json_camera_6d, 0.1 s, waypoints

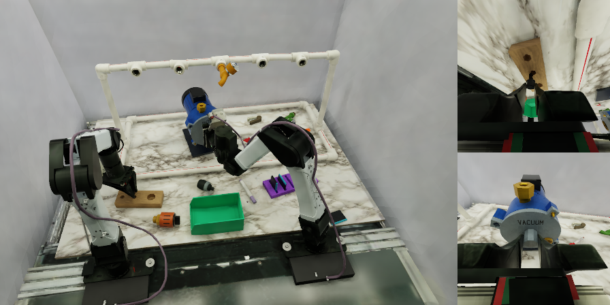R -73 -85 1124, -33 -67 67, 94 -24 23, 28. L -349 137 1034, 1 73 69, 25 -67 70, 18. Camera 886, 0 -72 -70
{"right": {"position": [-0.073, -0.085, 1.124], "rotation": [-0.010, -0.705, -0.709, 0.945, -0.239, 0.225], "gripper": 0.028}, "left": {"position": [-0.349, 0.137, 1.034], "rotation": [-0.969, -0.164, 0.184, 0.246, -0.668, 0.703], "gripper": 0.018}}

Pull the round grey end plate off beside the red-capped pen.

{"right": {"position": [-0.072, -0.086, 1.124], "rotation": [-0.007, -0.712, -0.702, 0.944, -0.237, 0.231], "gripper": 0.000}, "left": {"position": [-0.349, 0.135, 1.040], "rotation": [-0.971, -0.162, 0.178, 0.241, -0.686, 0.687], "gripper": 0.000}}
